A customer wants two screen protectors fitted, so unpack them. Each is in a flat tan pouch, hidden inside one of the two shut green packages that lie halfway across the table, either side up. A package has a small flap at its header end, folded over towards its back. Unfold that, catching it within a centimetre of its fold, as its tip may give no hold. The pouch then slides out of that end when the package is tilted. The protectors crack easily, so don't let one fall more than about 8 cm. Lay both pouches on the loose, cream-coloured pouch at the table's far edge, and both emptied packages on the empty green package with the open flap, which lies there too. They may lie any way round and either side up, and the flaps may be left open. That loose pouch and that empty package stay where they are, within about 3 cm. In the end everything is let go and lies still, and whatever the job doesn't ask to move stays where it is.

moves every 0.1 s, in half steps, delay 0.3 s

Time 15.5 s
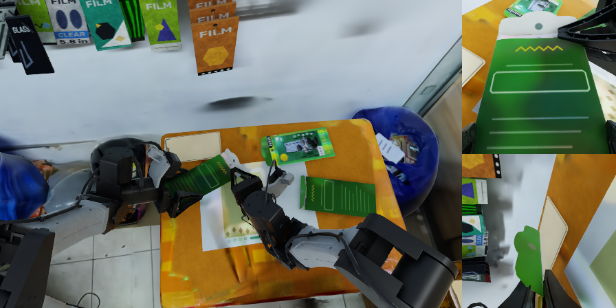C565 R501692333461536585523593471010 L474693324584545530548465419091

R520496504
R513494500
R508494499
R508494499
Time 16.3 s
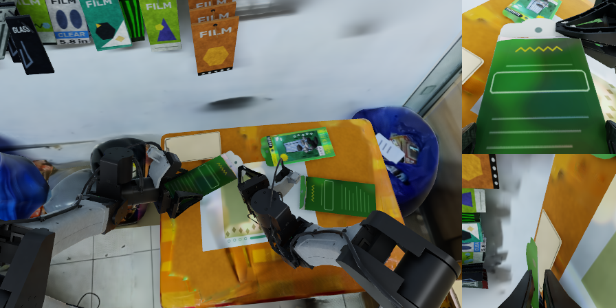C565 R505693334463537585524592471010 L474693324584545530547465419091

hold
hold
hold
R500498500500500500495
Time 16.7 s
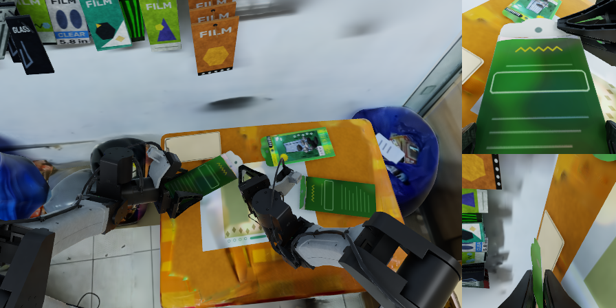C565 R506692334463536586524593471010 L474693324584545530547465419091

R500498500500500500495
hold
hold
hold
hold
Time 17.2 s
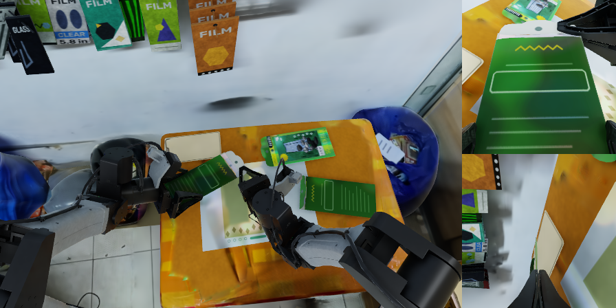C565 R506692334464536586524593471002 L474693324584545530547465419091

R498500501493504514500
R500502500486510526500
R500502500478514539500
R498504501475518547500
R498502501480514538500
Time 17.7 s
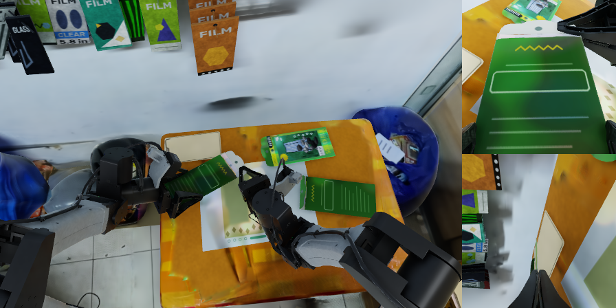C565 R506692334464536586524593471002 L474693324584545530547465419091

R497502503486510528500
R497500503492506517529
R497500503494504511529
R496500502497502508514
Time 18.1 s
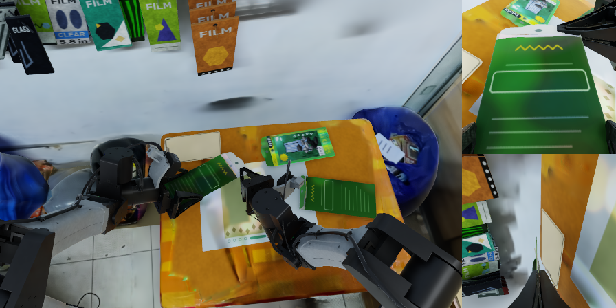C565 R506692333463539585505592460002 L474693324585544529547465419091

R496500502496502506500
R496500502
R495500502
R495496502
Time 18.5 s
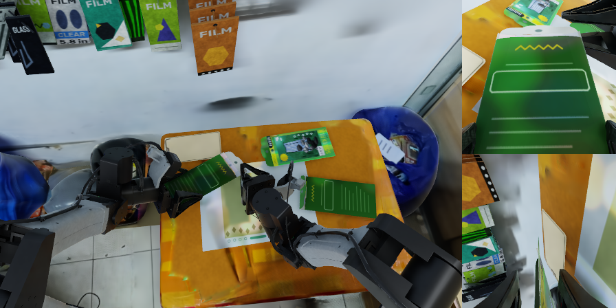C565 R506692334463539585499591458030 L474693324584545530548465419091

R495496502
R496498502
hold
hold
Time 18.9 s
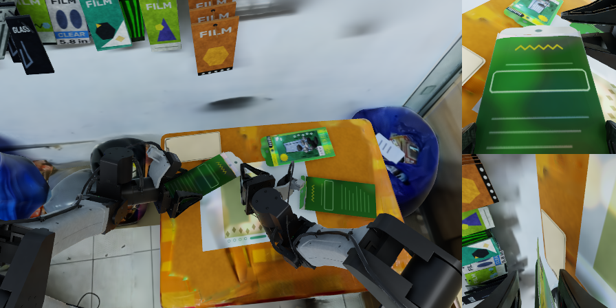C565 R506692334464539585497590457030 L474693324584545530548465419091

hold
hold
R501500493500498500508 L499500498499500498505
R505496487500498500508
R515488465500498500510
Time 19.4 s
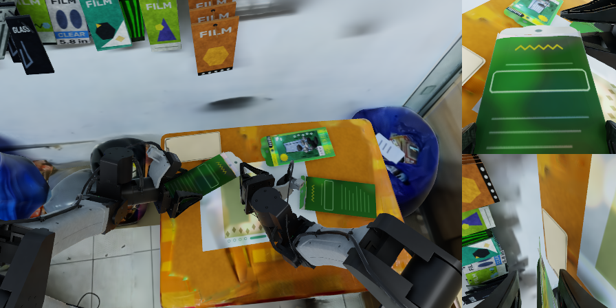C565 R506692334464539585497590457030 L474693324584545530548465419091

R524482443499498498506
R547478439497494488500
R558472445496490477500
R549476462499490478500
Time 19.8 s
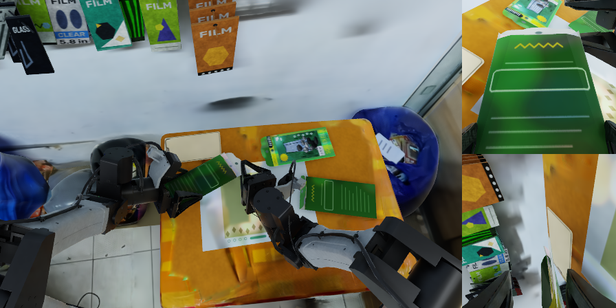C565 R507689332463538585496591458042 L474693324584545530547465419089

R549474473499482474506 L486504504502498504500
R561484479494476463506 L475504507505498506500
R549488482498478470500 L476504506506500508500
R541474484500472471506 L465500514512500512500
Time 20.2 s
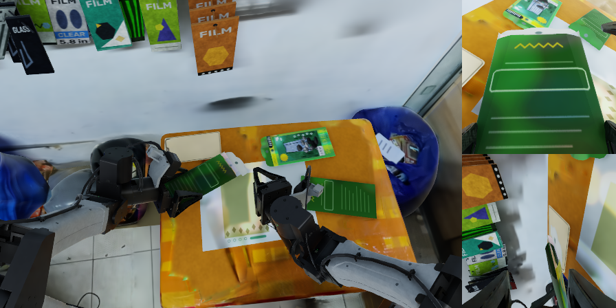C565 R515682325463542583505590456045 L474693324584544530548465419089

R546478481494470463506 L451496522520500515500
R534474489500474471500 L458488528524500513500
R521450497508472479505 L450482536529500515500
R527462492501472473505 L439480541531500521500
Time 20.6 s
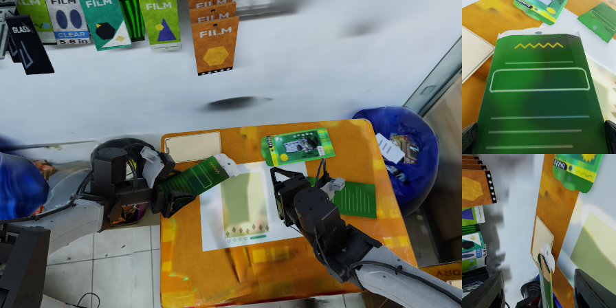C565 R526680322465554577523584452053 L468696325582548532551465421089

R534466493500472471500 L432482544532500523500
R533452496504470474506 L428480548536500525500
R537454494502468471505 L426482549537500527500
R532458494503470472500 L428486546534500526500
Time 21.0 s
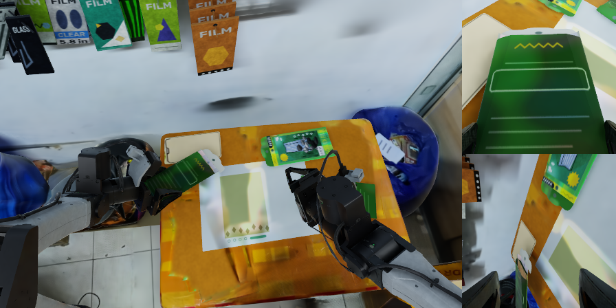C565 R534674321466561572540578452059 L459696328577551537555474421089

R536452497504468470505 L450496540522502529500
R546452495502466466505 L467510535511504534500
R532460499505470473500 L480512529507504530500
R535454500505466472506 L493494527497504532500
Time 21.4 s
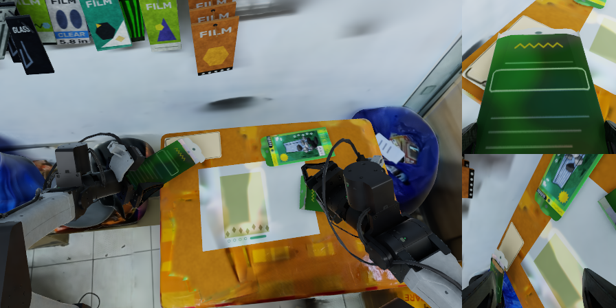C565 R543668320469568566555570454065 L447695333571553546559489420089

R545456493500464465506 L505476522488504536500
R558446498500462461508 L514454531488506541500
R560446501501460458505 L514440535491504544500
R563452502499458454507 L514436540492504545500
